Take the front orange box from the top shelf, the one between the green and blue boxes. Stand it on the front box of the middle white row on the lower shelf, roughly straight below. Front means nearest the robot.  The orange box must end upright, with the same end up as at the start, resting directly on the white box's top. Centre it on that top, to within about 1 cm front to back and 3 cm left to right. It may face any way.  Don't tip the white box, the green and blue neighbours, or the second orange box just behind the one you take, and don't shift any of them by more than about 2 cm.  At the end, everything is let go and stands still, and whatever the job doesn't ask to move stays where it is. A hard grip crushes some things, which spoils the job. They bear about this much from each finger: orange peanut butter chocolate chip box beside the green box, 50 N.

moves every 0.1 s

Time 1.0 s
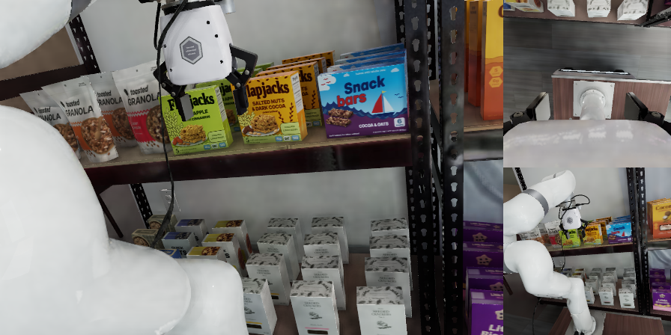C521 R478529382496600502404495527089

R502496506497496499484
R504493512495492497484
R508490523490486496488
R511487530487481494500
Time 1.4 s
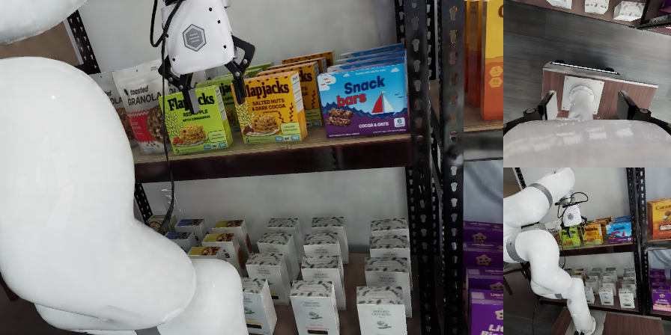C521 R480525387502600492401503512073

R514486542483477493500
R515486547481474492500
R515490552481473492500
R515492552481473492500
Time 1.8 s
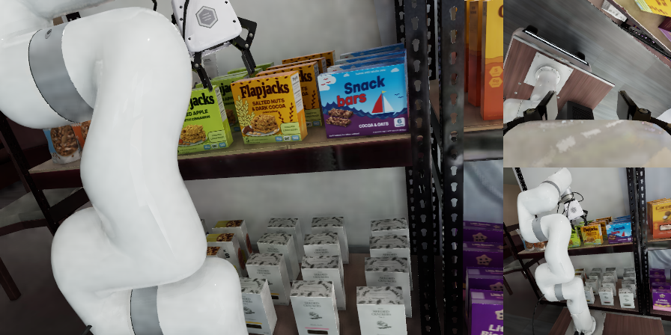C521 R487518404522593471405513470073

R515494553481474491500
R514497554482474491500
R514501554482473492500
R515503553481473491500
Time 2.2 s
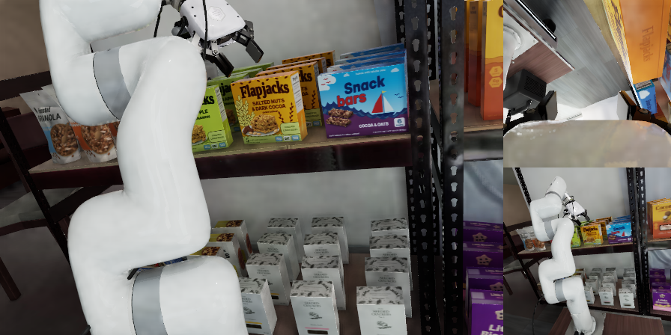C521 R495514424548579463428511432073

R513506546484476492500
R510508539486479493500
R508505528490485495500
R505505522492490496500
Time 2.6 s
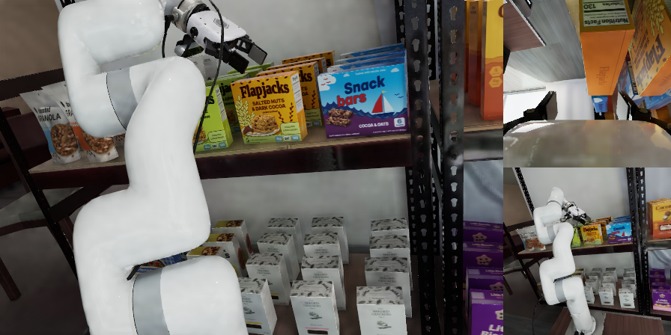C521 R499515439565567465450503413073

R504504515495493497500
R502504510497495498500
R501501503498498499500
hold
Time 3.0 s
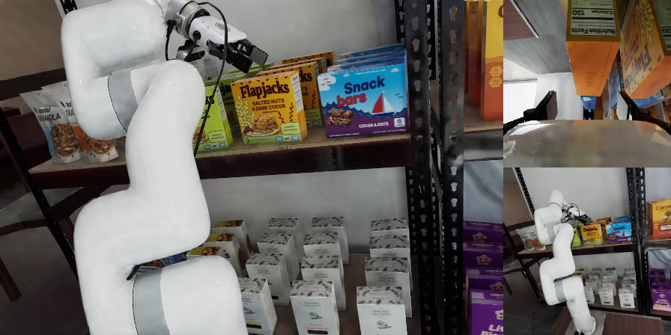C521 R500516442569564466455501410073

hold
hold
hold
R502506501
R503512502
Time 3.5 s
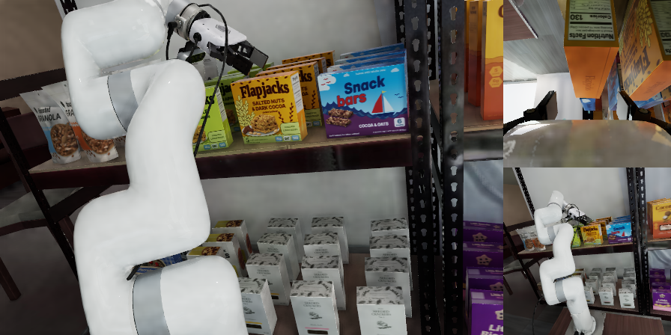C521 R500518443569564466456501410073

R504516501
R504518500500501500500
R504516498
R503513498
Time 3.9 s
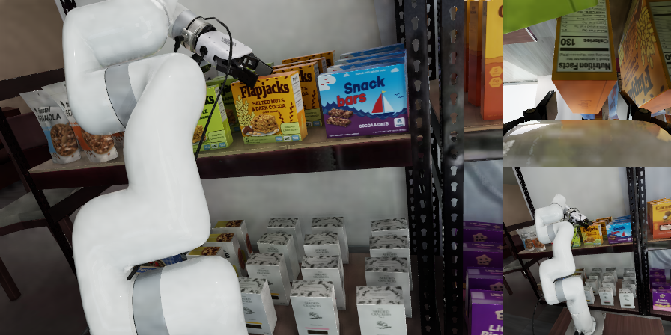C521 R502525443569564466455500411073

R501508499
R501505499
R501502499500501500460
R501500499500501500460
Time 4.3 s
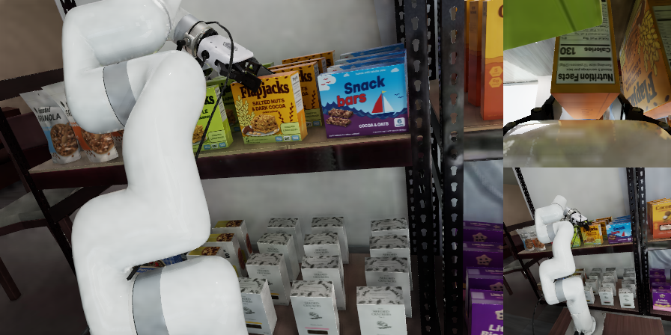C521 R502527443568564465454500411054

R500500500500500500467
R500501500500500500486
R500501500500500500489
R501501500500500501491
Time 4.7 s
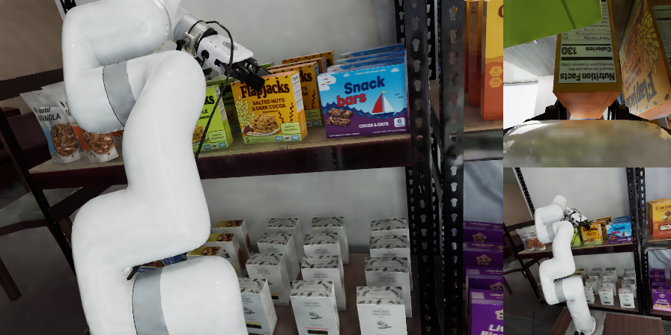C521 R502527443568564466454501411040

R501501500500500501491
R500500500500500500491
R500496500
R500492499
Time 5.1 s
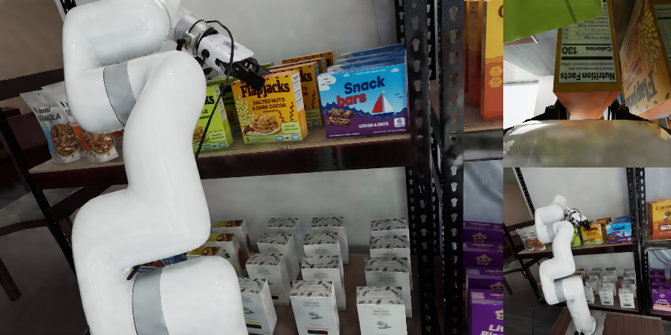C521 R502526442568564465455500411040

R499489497
R497488494
R497489492
R497491491
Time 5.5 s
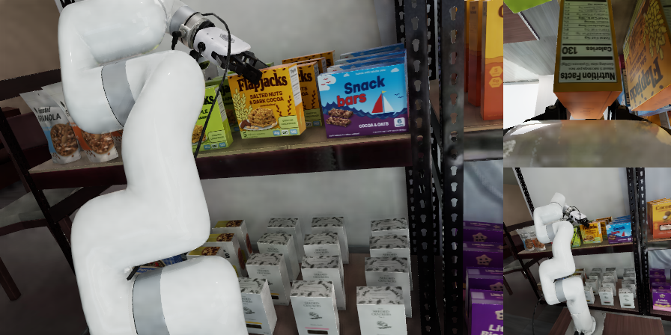C521 R501522440568564465455500411040

R498495494
R499497498
hold
hold
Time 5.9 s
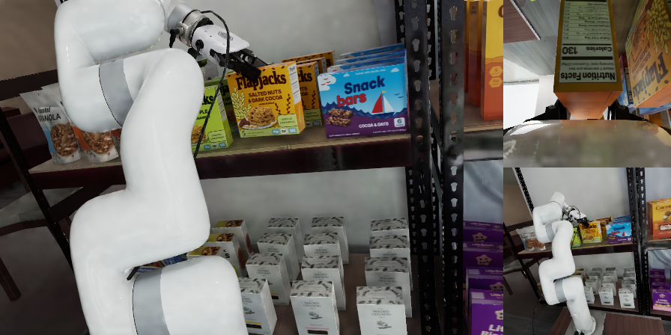C521 R501521439568565465454500411040

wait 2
R497499490
R493498480500499500490
R489496468500496500490
R486496460500495500490
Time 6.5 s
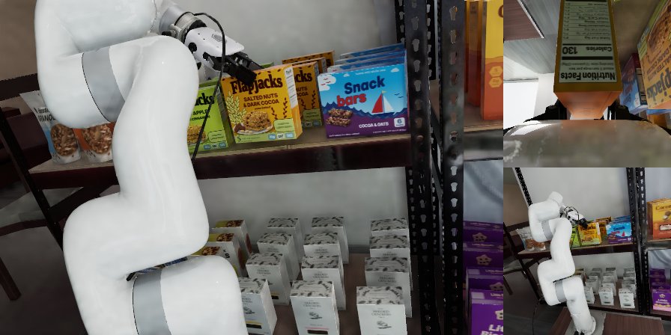C521 R497522430569564467457499410040

R481504452501491500490
R477512449501486501490
R479524456501484501490
R483534467502483500490
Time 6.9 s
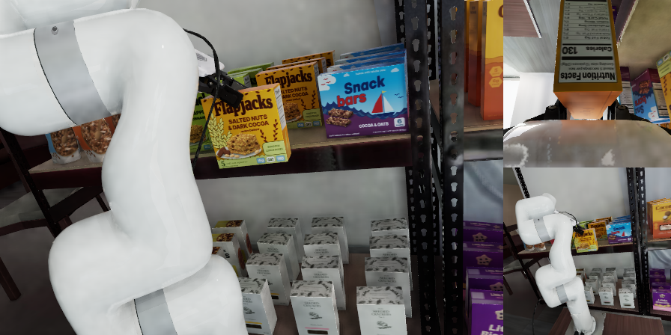C521 R488530414574564482476500403040

R487547477500484500490
R490552483500485500490
R493558489499486500490
R495560494499487500490
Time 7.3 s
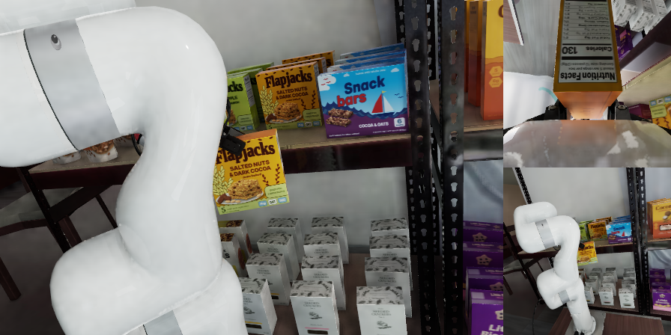C521 R483553409576565499498500400040

R497561498500488500490
R498562500500488500490
R500561501499489499490
R501560503498489499490
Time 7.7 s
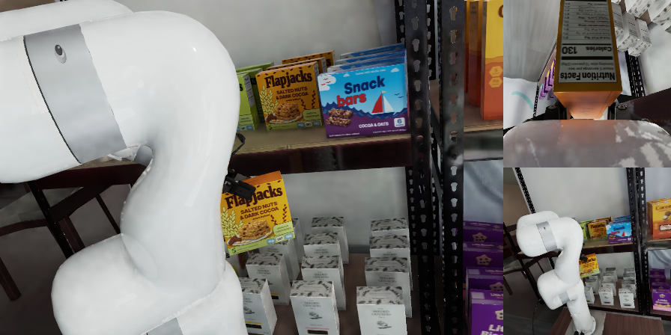C521 R482578411575565514517501401040

R503560506498487499490
R506561508499487499490
R509559510499486500490
R511557512498485500490
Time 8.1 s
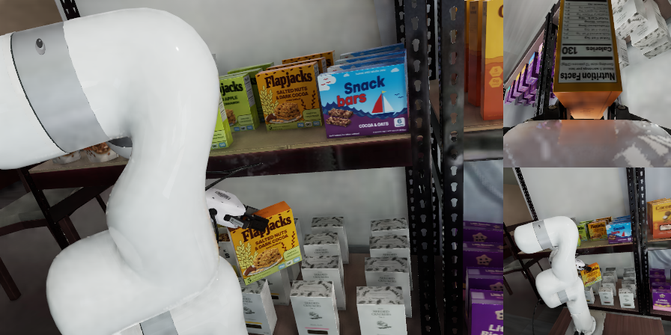C521 R483601418570564531538503408040

R513553513498484499490
R515552514497484499490
R517548515497484499490
R518546516497483499490
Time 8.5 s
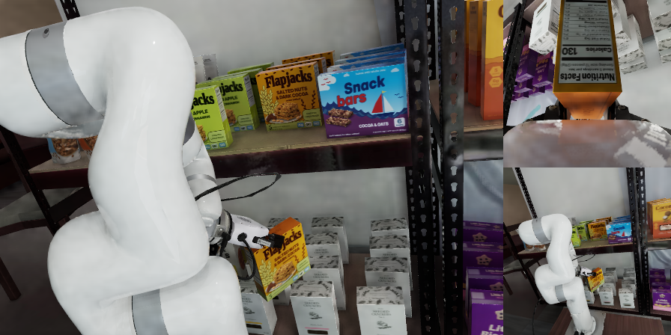C521 R489620426561563549561502421040

R519543518497482500490
R520541520497482500490
R522536523498482500490
R522533524498481500490
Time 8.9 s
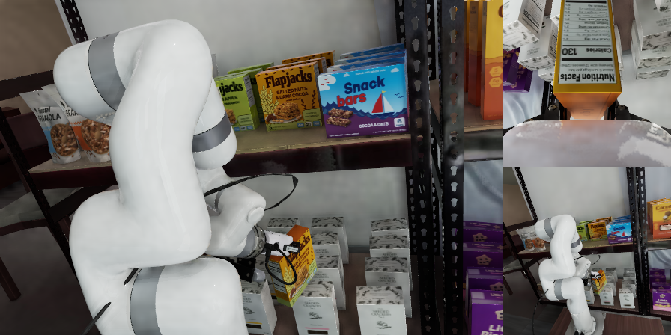C521 R496634437544563564582501443040

R521526521498484500490
R519521518498487500490
R515514515499490500490
R511510511499493501490
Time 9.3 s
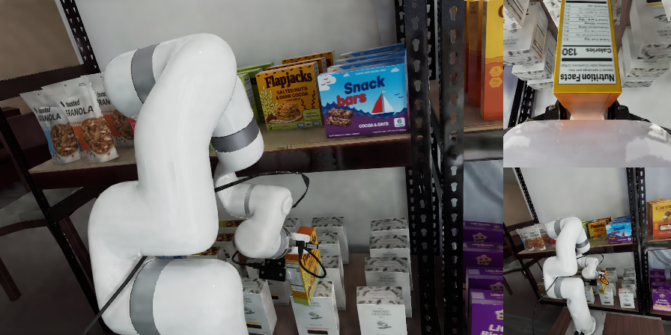C521 R503641444531564570591500459039

R507506507500495501490
R505503505
R503502501
hold
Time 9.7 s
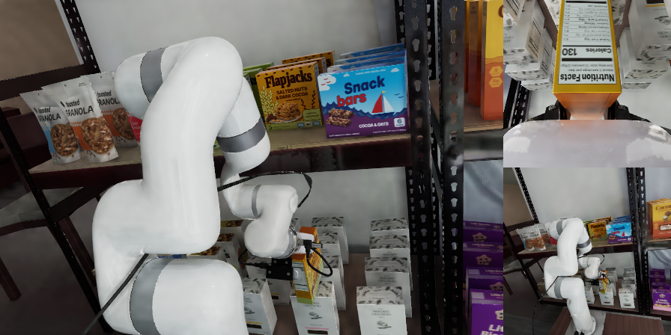C521 R504642446528564571593500463040

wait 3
R500501500
R499501499
R499502498
R499502499
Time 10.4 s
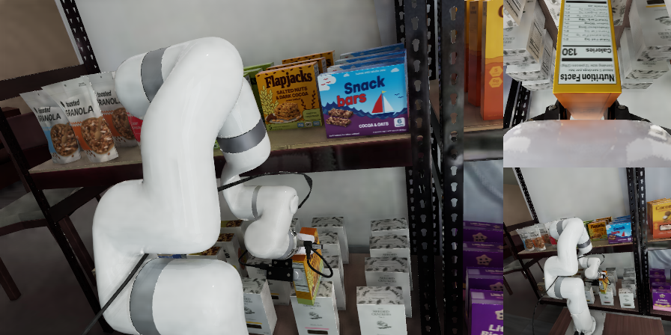C521 R505643445529564571593500462039

R498502499
R498502498
R499502498
R499502499
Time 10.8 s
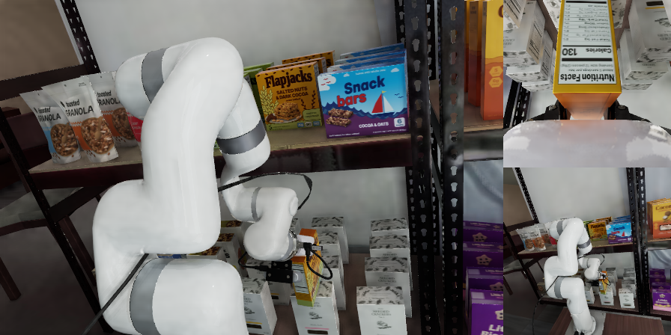C521 R504643445529564571593500462039

R499502499
R499502499
R499503500
R499503500
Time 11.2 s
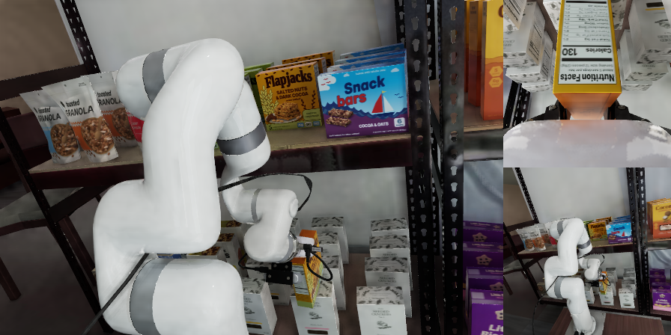C521 R504644444529564571593500462039

R499503500
hold
R500502500
R500502500
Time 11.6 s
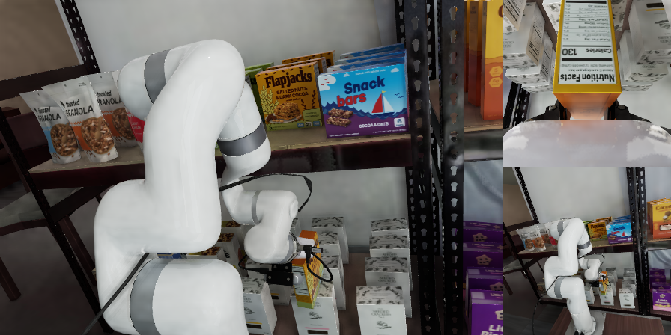C521 R504645445529564571593500462039

hold
R500500500
hold
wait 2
R500500500500500500526
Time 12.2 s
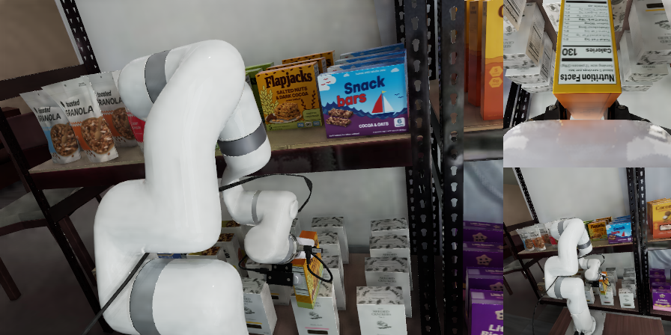C521 R504645445529564571593500462042

R500500500500500500526
R500500500500500500519
R500500500500500500505
hold
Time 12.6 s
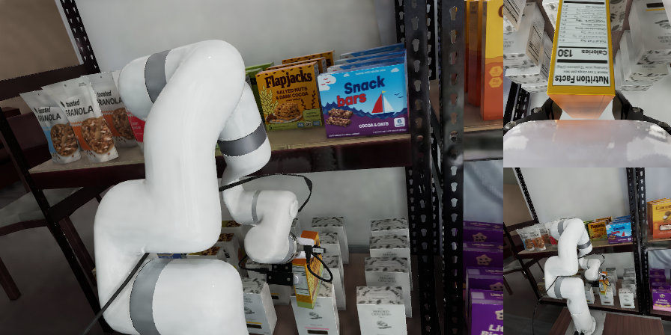C521 R504645445529564571593500462063

hold
hold
R498493495500500500525
R496486490500500500525
R493478483501500500518
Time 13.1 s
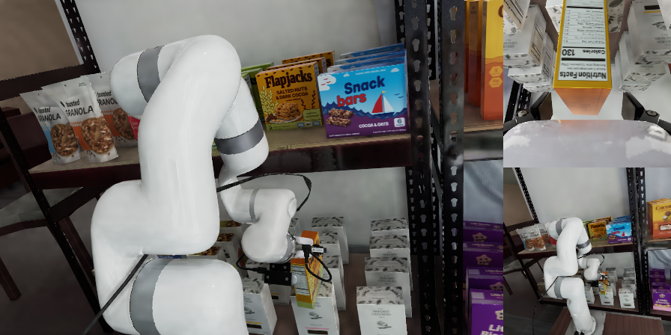C521 R503642441528565571593501462086

R491473478501500500505
R489473475
R489474476
R491481481
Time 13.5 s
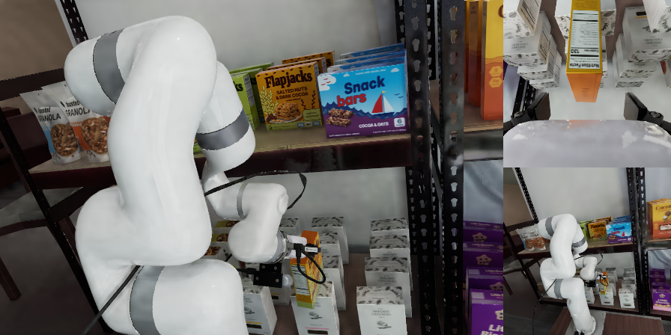C521 R498633431528565571593501462088

R494486487
R497492494
R499496499
hold
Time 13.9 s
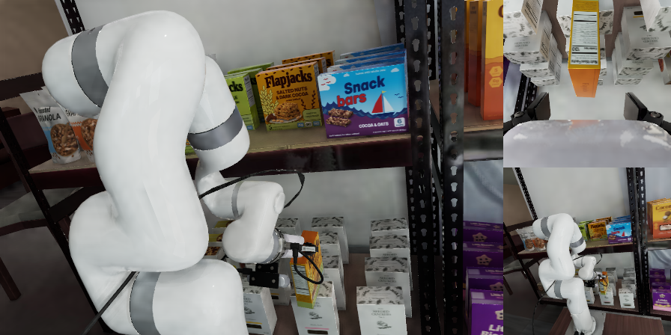C521 R497630428529564571593501462088

hold
hold
hold
hold
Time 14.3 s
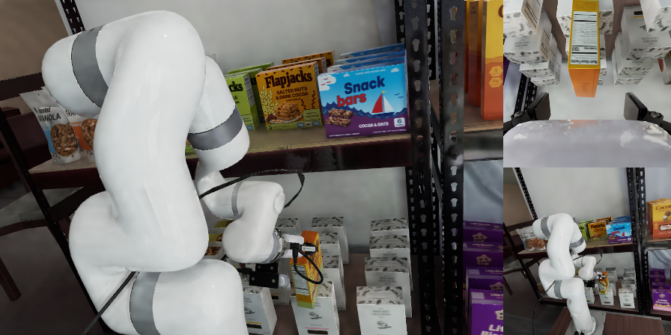C521 R497630428529564571593501462088

hold
hold
hold
hold
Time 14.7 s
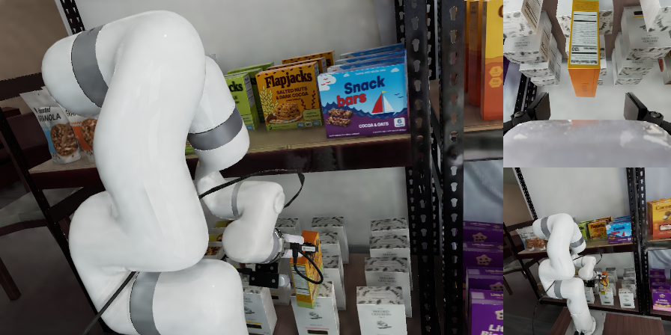C521 R497630428528564571593501462088

hold
hold
hold
hold
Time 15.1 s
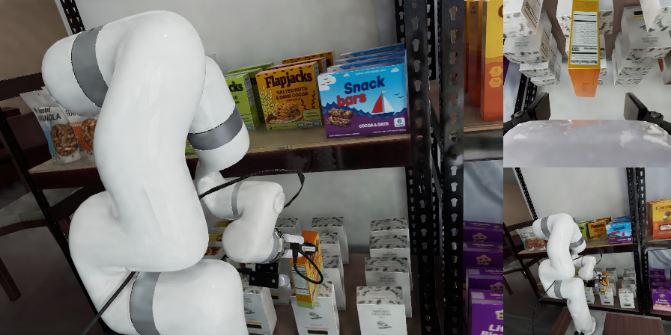C521 R497630428528564571593501462088

done
